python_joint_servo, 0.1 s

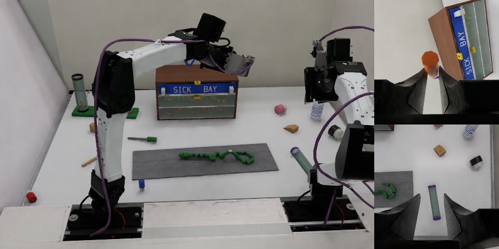R joints -9 45 56 -47 -8 -5, 241 -322 239, 81 1 -59, 1 -100 -1, 39. L joints -50 101 101 -32 -11 83, 386 -40 309, 68 -51 -52, -42 31 -85, 18. Camera -765 120 822, 83 -5 -55, -5 -100 0
right.servo_j([-0.158, 0.787, 0.984, -0.818, -0.139, -0.086])
right.gripper.move(0.039)
left.servo_j([-0.867, 1.758, 1.771, -0.558, -0.192, 1.452])
left.gripper.move(0.018)

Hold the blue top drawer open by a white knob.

right.gripper.move(0.040)
left.servo_j([-0.780, 2.051, 2.087, -0.646, -0.397, 1.541])
left.gripper.move(0.000)
